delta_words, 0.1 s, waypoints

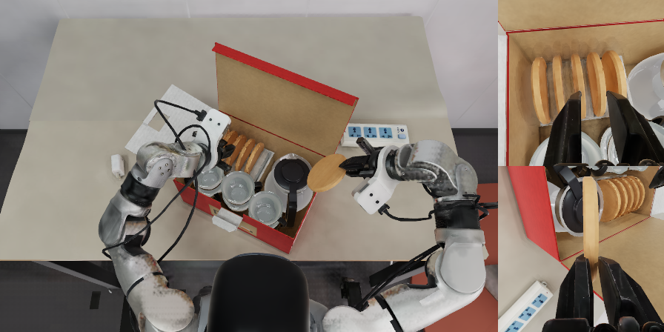R 181 636 302, -56 77 32, -67 -64 38, 7. L -50 706 389, 43 71 56, 82 -5 -57, 19. Camera 876, -1 90 43, 100 1 0

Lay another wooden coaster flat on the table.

R right 40 down 20 tipaway 1 cw 2 tipleft 4 close 7 L right 8 down 32 away 20 tipnear 5 ccw 7 tipleft 7 open 1
